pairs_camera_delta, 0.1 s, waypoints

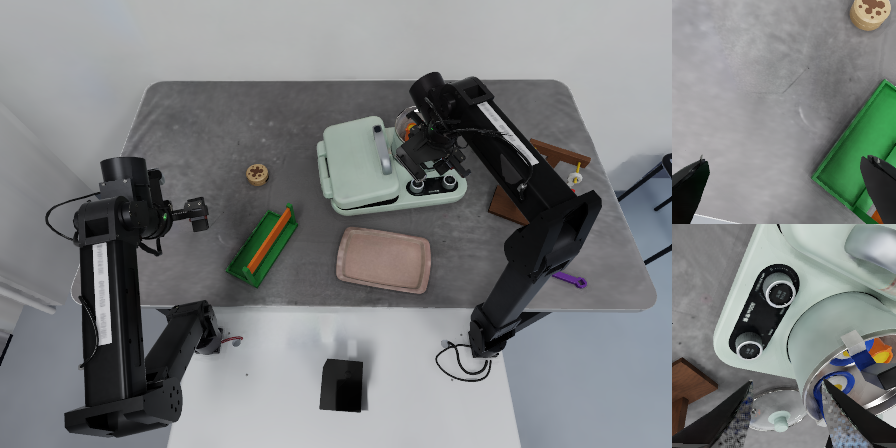R 216 -150 825, 14 17 98, -57 -79 22, 40. L -319 -4 740, -7 0 100, 98 -19 7, 88. Camera 860, -1 -49 -87

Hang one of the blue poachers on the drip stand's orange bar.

R: position x=-20 y=-18 z=-12 rotation rx=+5.8 ry=+7.9 rz=-14.8 grip=-1 | L: rotation rx=+0.2 ry=-0.3 rz=+0.1
